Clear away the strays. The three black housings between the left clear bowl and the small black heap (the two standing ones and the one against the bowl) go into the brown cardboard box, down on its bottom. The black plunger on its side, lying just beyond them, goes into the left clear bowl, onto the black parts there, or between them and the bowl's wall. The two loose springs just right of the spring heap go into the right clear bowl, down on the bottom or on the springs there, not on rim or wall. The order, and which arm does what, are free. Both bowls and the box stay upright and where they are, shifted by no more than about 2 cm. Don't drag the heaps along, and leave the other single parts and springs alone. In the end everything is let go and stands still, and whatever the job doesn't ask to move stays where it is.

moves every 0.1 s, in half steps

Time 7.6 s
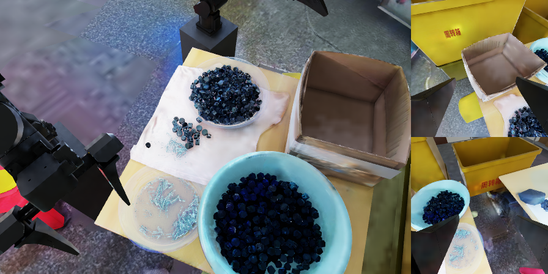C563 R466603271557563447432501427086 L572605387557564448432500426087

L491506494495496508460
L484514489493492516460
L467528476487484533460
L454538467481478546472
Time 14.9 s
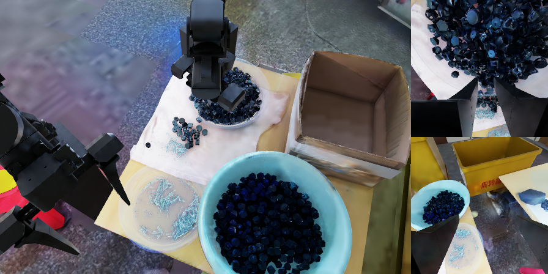C563 R466603271557563447432501427086 L502658361503600500575498434022

L484482458511556479500
L482496448515566475500
L480502440518574473500
L481504441521574473500
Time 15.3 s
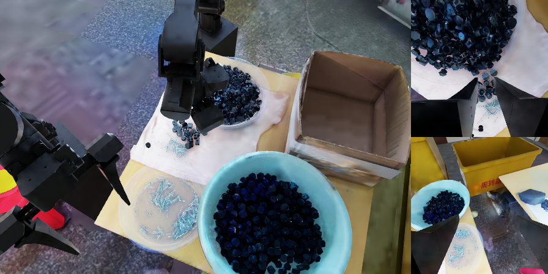C563 R466603271557563447432501427086 L498657350520598505537497407022

L491520450525566476500
L497536457529556478500
L504544476524534486500
L510542489517516490500
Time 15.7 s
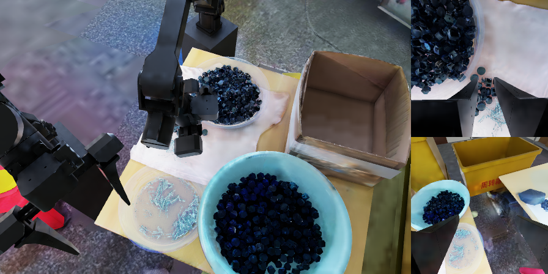C563 R466603271557563447432501427086 L497664344535593512505511401022

L508526498507504496500
L504510500
hold
hold
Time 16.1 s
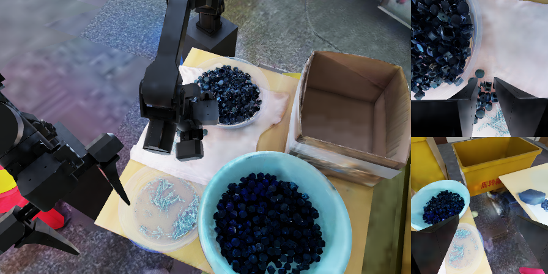C563 R466603271557563447432501427086 L498667343536592513504513401022

hold
hold
L505504509
L510508517
L513514513502500499500
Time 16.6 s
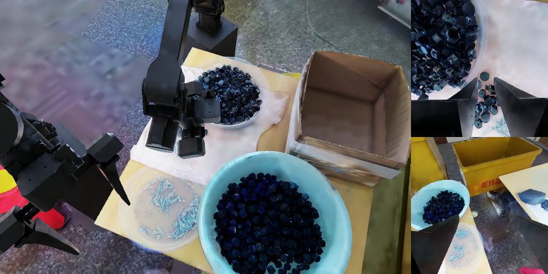C563 R466603271557563447432501427086 L499668345536592514504513401023

L510516505
L508518505
L508520505
L507518503
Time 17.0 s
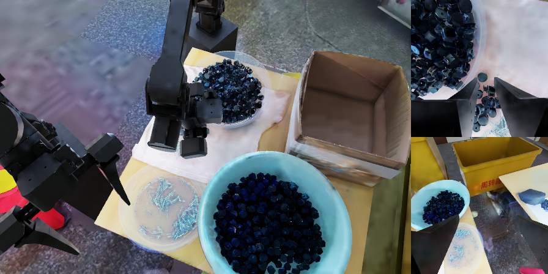C563 R466603271557563447432501427086 L500669345536592512504512401023

L505514504
L504512502502500499492
L501508502502500499492
L499508503503500501491
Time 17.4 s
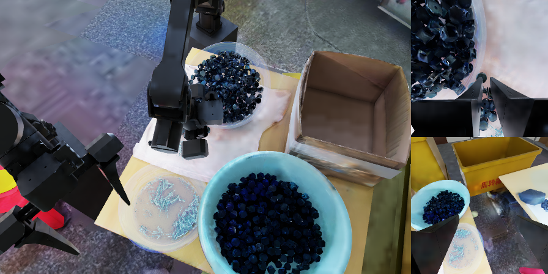C563 R466603271557563447432501427086 L501671346537592514504513401012

L500504500
L501504502
L500504500500500500506
hold
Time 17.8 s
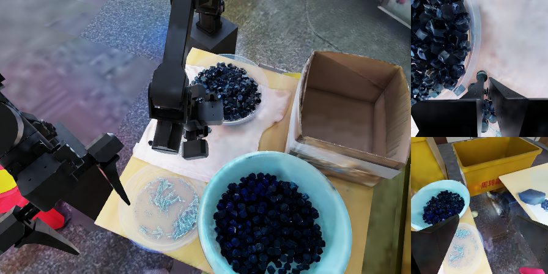C563 R466603271557563447432501427086 L501672346537592514504514401007

hold
hold
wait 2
L498496501
L497492499
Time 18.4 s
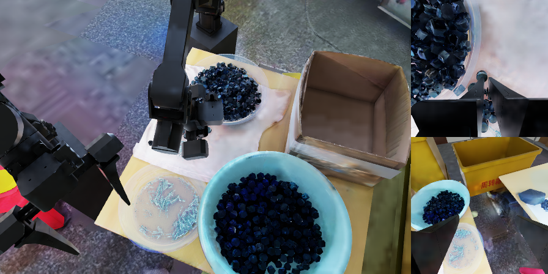C563 R466603271557563447432501427086 L501671346537592514504514401007

L498486497498498501500
L497480495496496500500
L498482497488476503518
L500482496479458503518
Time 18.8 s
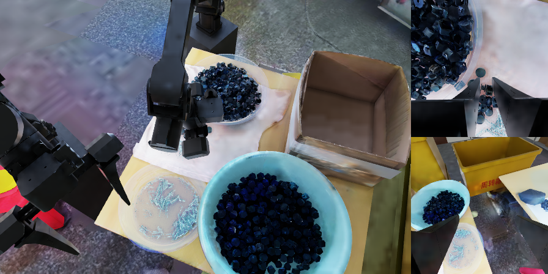C563 R466603271557563447432501427086 L500668346534593513513509401022

L502484496471440506508
L505488497469430507500
L505490497472426508500
L508494498478424506500
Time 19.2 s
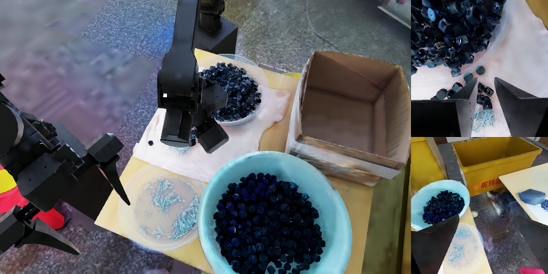C563 R466603271557563447432501427086 L501667345525596509558493419024

L513496499487422506500
L515498498490420503500
L523502500500422504500
L531504500509424506500
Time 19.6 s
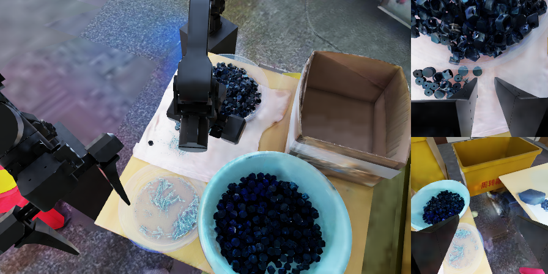C563 R466603271557563447432501427086 L505667344516597518592492461024

L531504500510444508500
L527504502508462509500
L516502500504484507500
L504498500
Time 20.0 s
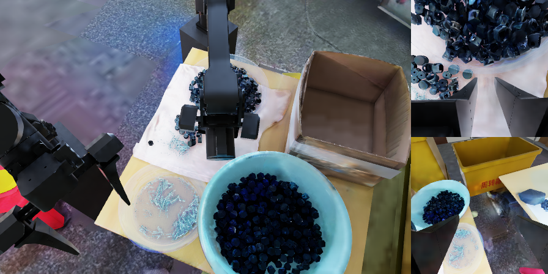C563 R466603271557563447432501427086 L510668344506597525599499483024

hold
hold
hold
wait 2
L503508505502498499500
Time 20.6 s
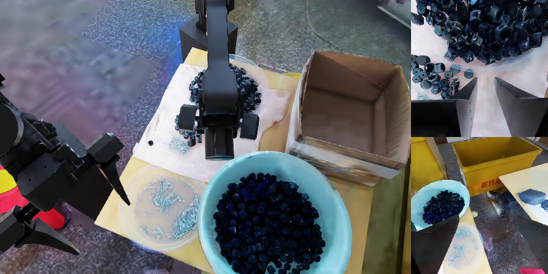C563 R466603271557563447432501427086 L509668344506596526598499483024

L506518510504496500500
L504524511
L505522509503498501500
L501518506
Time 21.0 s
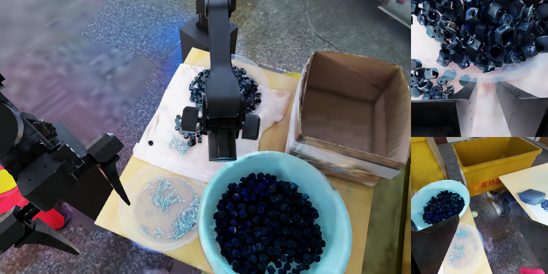C563 R466603271557563447432501427086 L511672346505596528599499484024

L502512503
L499506503
hold
hold
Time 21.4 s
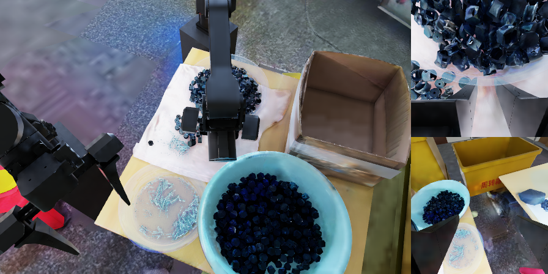C563 R466603271557563447432501427086 L511673347505596528599499484024

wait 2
L500504500
hold
L499502498497500499500
L500504496496500500500
L499504498496500500500
L500502496494500501500
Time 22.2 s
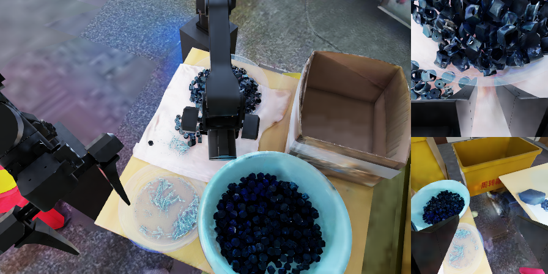C563 R466603271557563447432501427086 L511673347505596526599499484024

L498502497494500501500
L498502497492500502500
L499502494488500503500
L498504492485500502500
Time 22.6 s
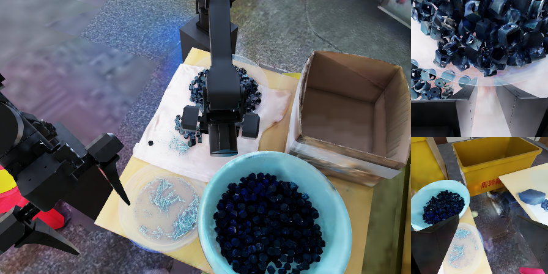C563 R466603271557563447432501427086 L510673346504598519599499485024

L499504494485500502500
L499502494488500503500
L497502495488500503500
L498502497489500502500
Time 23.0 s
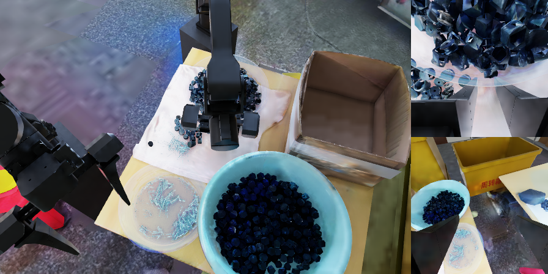C563 R466603271557563447432501427086 L510673345503599510599499485024

L498502497491500501500
L498502497494500501500
hold
hold
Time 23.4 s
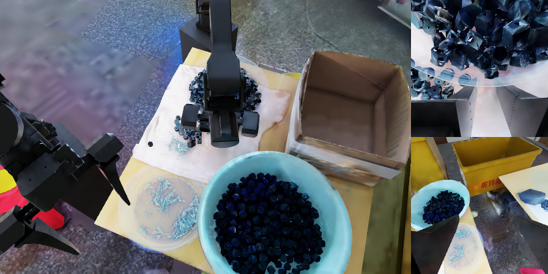C563 R466603271557563447432501427086 L510673345502600507599499485024

hold
hold
L499502498
L500500500
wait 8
L500502500
L500504500
L500504500
L499506498498500501500
L499506498496500500500
L499504498493500500500
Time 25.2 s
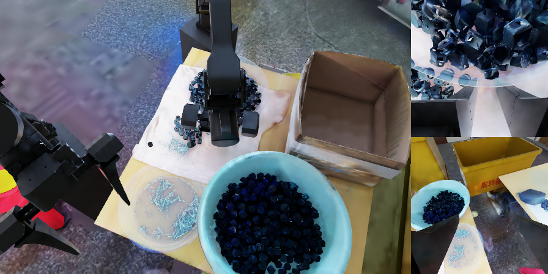C563 R466603271557563447432501427086 L510673344502600504599498485024

L499506498491500501500
L498506497490500503500
L499504498490500503500
L496504498491500501500
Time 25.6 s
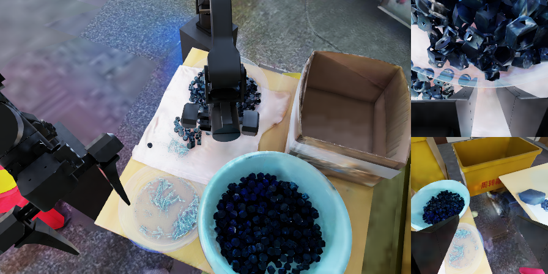C563 R466603271557563447432501427086 L510673344501600497599499485024

L496504498491500501500
L496504498492500502500
L497506499494500501500
L498504501
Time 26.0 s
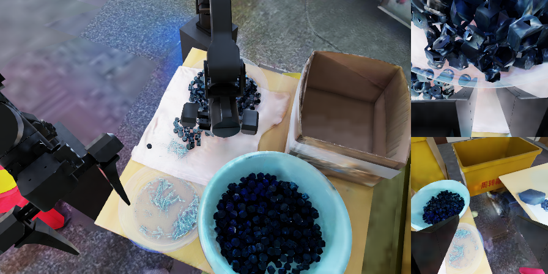C563 R466603271557563447432501427086 L509673343500600491599498485024

L498504501498500501500
L498504501
L499506503
L500504500
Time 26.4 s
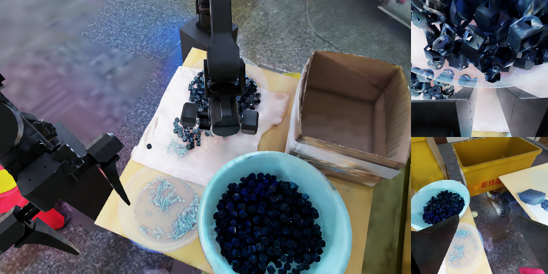C563 R466603271557563447432501427086 L509673343500600490599498485024

L498504501
L500500500
L500500500
L499498498
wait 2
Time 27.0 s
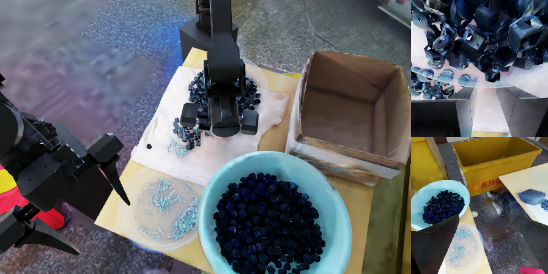C563 R466603271557563447432501427086 L509673343500600491599499485024

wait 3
L500488500504498500500
L499474498510494501500
L488468500522490501500
L480470505532488502500
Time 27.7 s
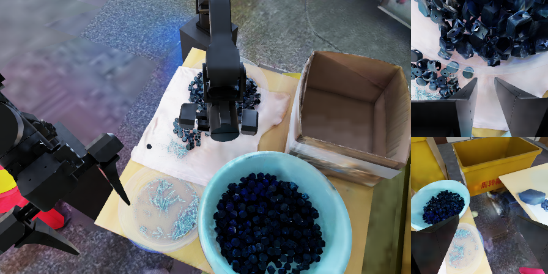C563 R466603271557563447432501427086 L508669342499600501599501489024

L472480508531492500500
L470490509528494500500
L481498504514496501500
L495498503
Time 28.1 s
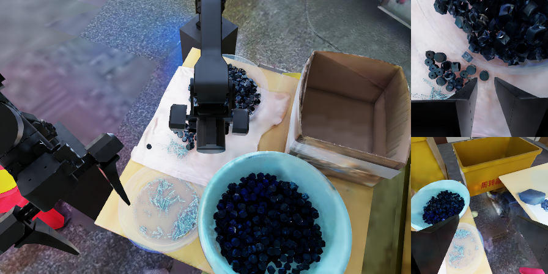C563 R466603271557563447432501427086 L503668344498598517600503493024

L504498502
hold
hold
hold
L498506501
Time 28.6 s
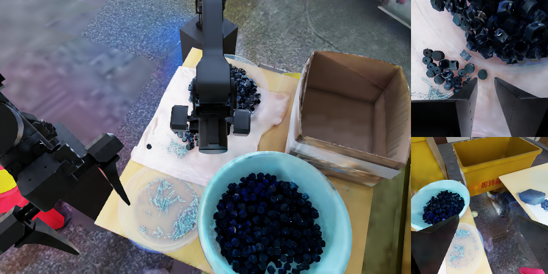C563 R466603271557563447432501427086 L503668344498599517600503494024

L496512500
L494514501
L498514501
L499512503
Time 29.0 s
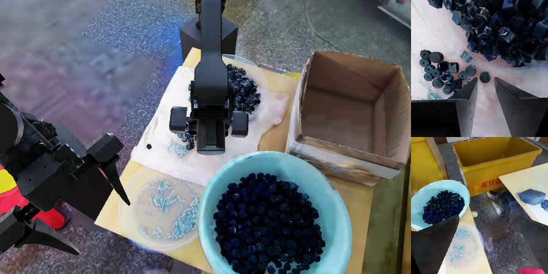C563 R466603271557563447432501427086 L502671344498599516600503493024

L501508502
L501504502499500498491
L500502500499500498491
L500500500499500498490
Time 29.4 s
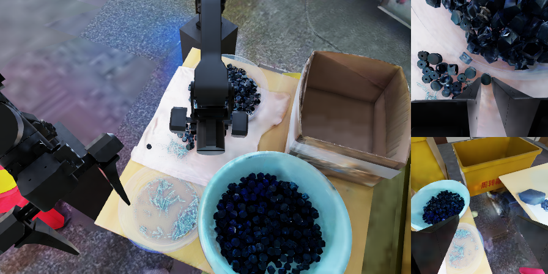C563 R466603271557563447432501427086 L502672344498599516600503493014

L500502500500500500494
L500502500500500500495
hold
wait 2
L500484500500500500505
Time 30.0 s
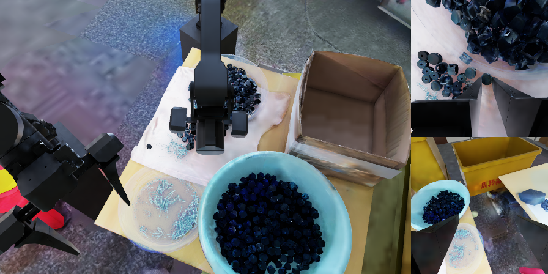C563 R466603271557563447432501427086 L502671344499599516600503493012

L501466502
L504434500496510500500
L508414502494522501500
L537414499486542499500
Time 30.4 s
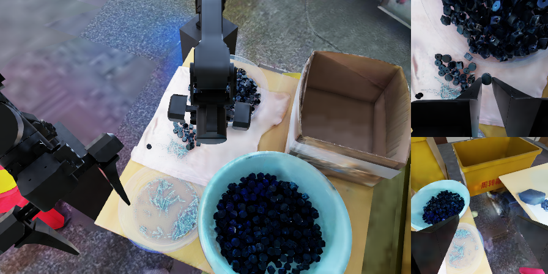C563 R466603271557563447432501427086 L504658344499599513599503483012

L562422498482556497500
L585426498481568493500
L595422499481574488500
L600420500483578484500
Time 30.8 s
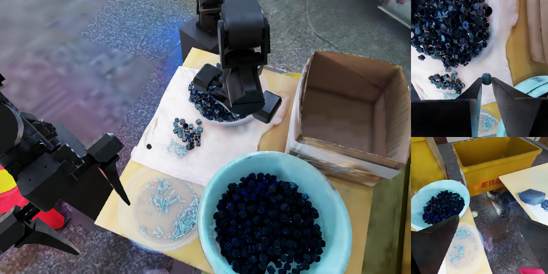C563 R466603271557563447432501427086 L520643344507600498580493440012

L601422497486578480500
L605430500492578475500
L611436503494576471500
L622452508501574467500
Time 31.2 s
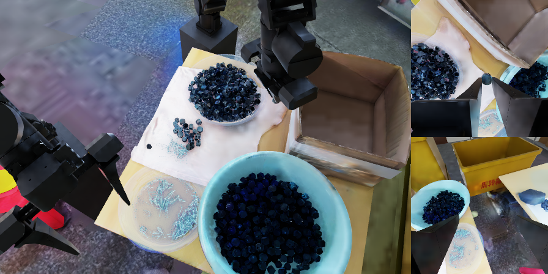C563 R466603271557563447432501427086 L542630345519597486536480409012

L629464513508572463500
L637482518517570462500
L640492523519566463500
L624518516520554471500
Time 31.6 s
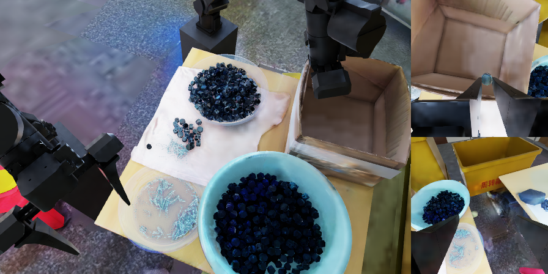C563 R466603271557563447432501427086 L570627349534592482485486402012

L608540512522542478500
L580576501518526491500
L563602497514516501500
L549626489511506510500
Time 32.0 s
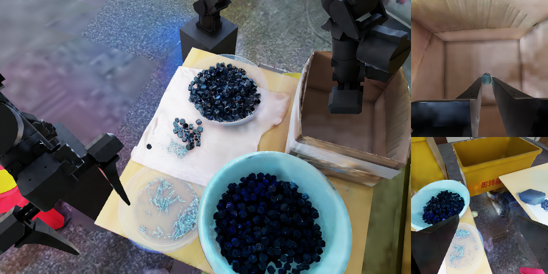C563 R466603271557563447432501427086 L586644349536592486469498405012

L545634485509502511500
L537618487507500512500
L532600490506500510500
L521564492501502506500
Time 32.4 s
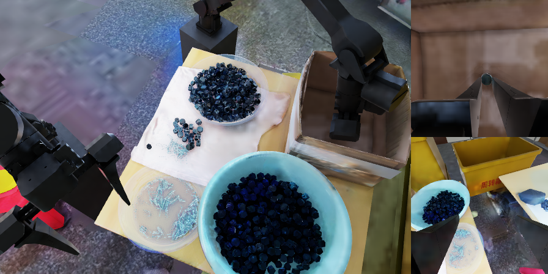C563 R466603271557563447432501427086 L592666348528596491469500405012

L513540494502502503500
L504518495501500502523
L502506496500500500523
L501500497500500500515
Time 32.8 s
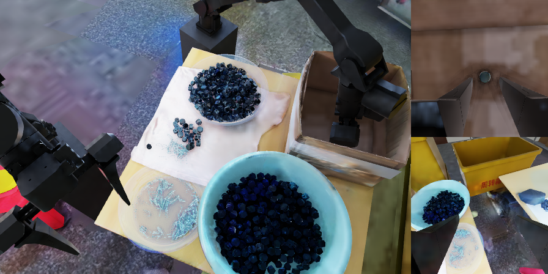C563 R466603271557563447432501427086 L593670347527596491468500405037

hold
hold
hold
hold
L495484503499500498500
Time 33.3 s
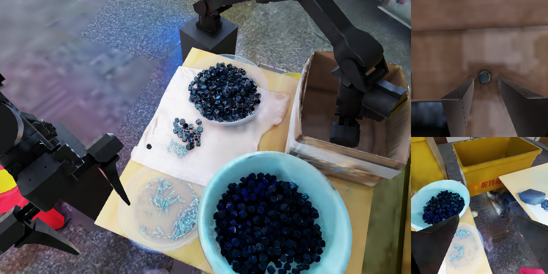C563 R466603271557563447432501427086 L593670347527596491468500405035

L490468503498500497500
L479434508496500493490
L470404509494500490490
L462380514493500488500
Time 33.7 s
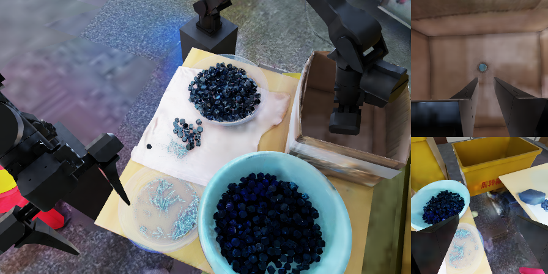C563 R466603271557563447432501427086 L589655348532594488468499405024

L459368513493500488500
L449378512490494492500
L442390509488488496500
L422422498484476508500
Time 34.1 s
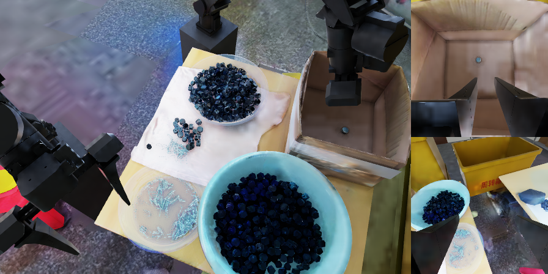C563 R466603271557563447432501427086 L579632350537591484473494404024

L403446491480466517500
L379478485479450527500
L364494479478440534500
L357516484485436537500
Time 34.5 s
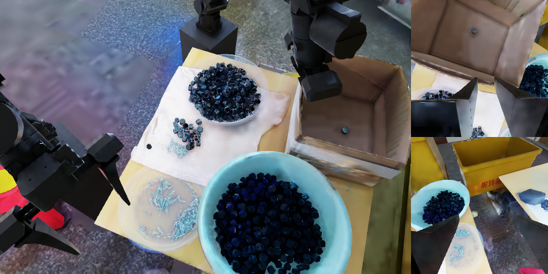C563 R466603271557563447432501427086 L554627346527595483511479403024

L359528487490436538500
L366548495498440536500
L368562498505444535500
L374576504511446530500
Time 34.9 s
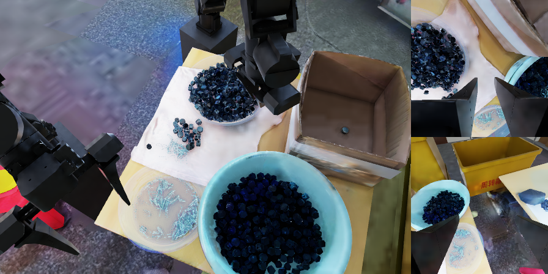C563 R466603271557563447432501427086 L527637345509599491554487417024

L378582506517448527500
L383582507520448521500
L383580507523452519500
L412580509520460514500
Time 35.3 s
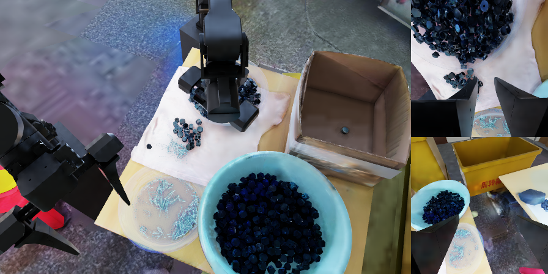C563 R466603271557563447432501427086 L504653346496600506579506440024

L433584510517466509500
L467566508509478504500
L485550507505488501500
L495524503
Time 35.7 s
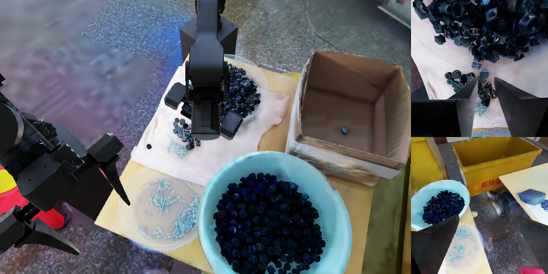C563 R466603271557563447432501427086 L498666348493599511587512451024

L498508501
hold
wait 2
L498506501501498502500
L497516502504498502500
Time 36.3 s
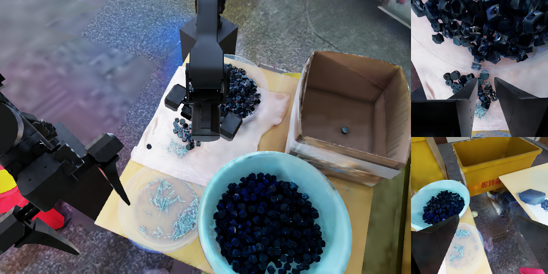C563 R466603271557563447432501427086 L498667348492599512587512452024

L497520502
L498520504
L499516503
L499514503
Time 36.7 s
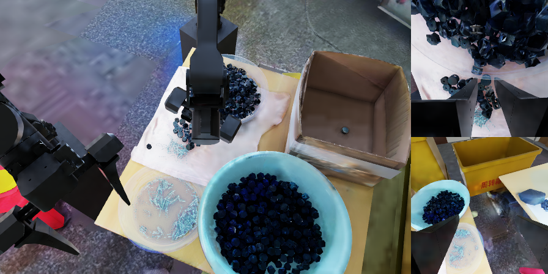C563 R466603271557563447432501427086 L497670349492599513587513453024

L498510501
L498506501
L498506501502500499492
L500502500500500500492
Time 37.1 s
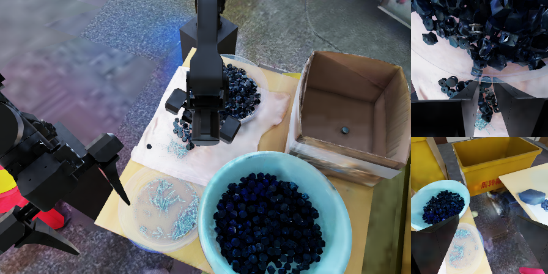C563 R466603271557563447432501427086 L497672349492599513587514453017

L499500498499500498489
L500504500500500500493
L500502500500500500495
hold
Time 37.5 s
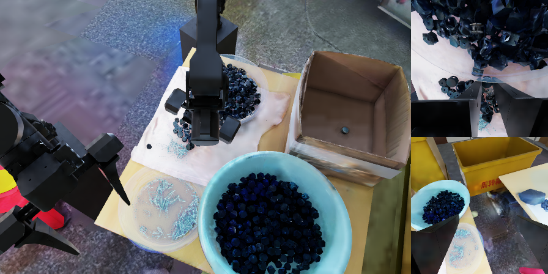C563 R466603271557563447432501427086 L497672349492599513587513453013

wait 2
L500500500500500500504
L502484499
L504466500
L508438498497508499500
L509416499495514499500
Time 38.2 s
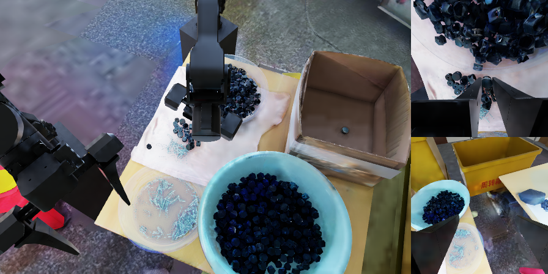C563 R466603271557563447432501427086 L498664348492599512586513450013

L532416495486526497500
L557426494482536494500
L590428490478550490500
L608420489476558487500
